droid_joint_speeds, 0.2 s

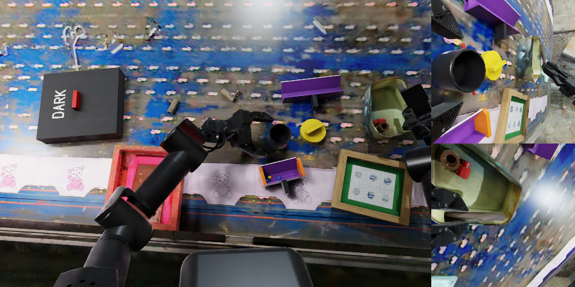R joints -14 -47 9 -99 1 60 24, 545 -514 97, 62 -23 -75, 31 -81 50, 18. L joints -34 14 -47 -63 10 4 -49, 474 -111 37, 10 -88 -46, -99 -11 0, 98. Camera 153 -3 1015, 28 9 -95, 4 -100 -8

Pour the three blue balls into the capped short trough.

[0.03, 0.16, 0.07, 0.36, 0.04, -0.35, -0.16, 1.00, 0.16, 0.42, 0.15, -0.79, 0.16, 0.46, -0.02, 0.06]
